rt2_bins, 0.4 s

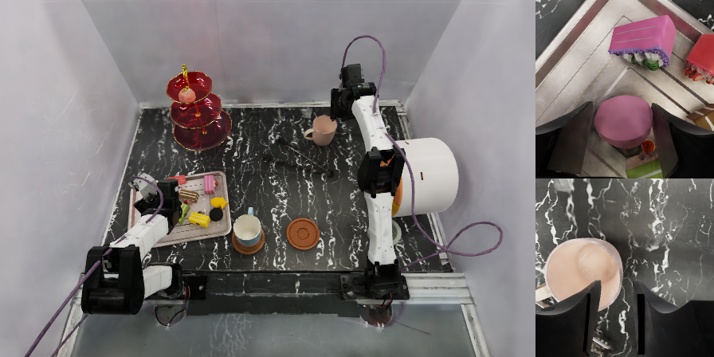R 580 -244 125, 58 4 -82, 0 -100 -5, 32. L 258 390 37, 52 61 -60, 76 -65 -1, 58. Camera -168 -4 953, 51 2 -86, 0 -100 -2

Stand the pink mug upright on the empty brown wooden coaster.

0 123 124 108 128 129 96 169 128 128 128 128 128 128 255
